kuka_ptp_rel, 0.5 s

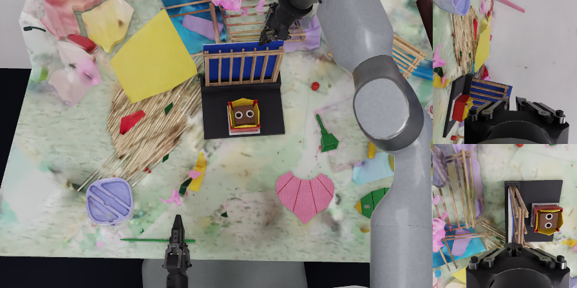R joints 30 78 -100 20 -122 5 77, 690 -132 224, 0 35 -94, -100 4 2, 3. L joints 105 -69 -3 -107 -108 -18 42, 294 105 179, 99 -11 7, -5 23 97, 13. Camera 124 37 1326, 28 -3 -96, -11 -99 0

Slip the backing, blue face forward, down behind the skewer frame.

R: PTP_REL {A1 -1.23, A2 0.56, A3 -0.58, A4 -1.35, A5 0.65, A6 -0.84, A7 -0.29}
R: GRIP(0.0)
L: GRIP(13.8)
